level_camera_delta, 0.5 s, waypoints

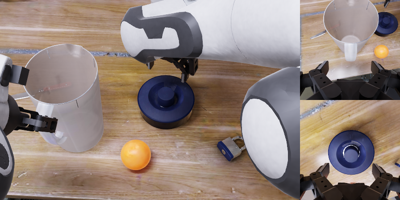R 43 729 573, 0 100 0, 89 0 -46, 85. L -228 587 350, 10 88 46, 97 1 -23, 85. Camera 885, 0 83 56, 100 0 0

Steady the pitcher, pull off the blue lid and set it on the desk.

R501498499500500500501 L501501501500500499500
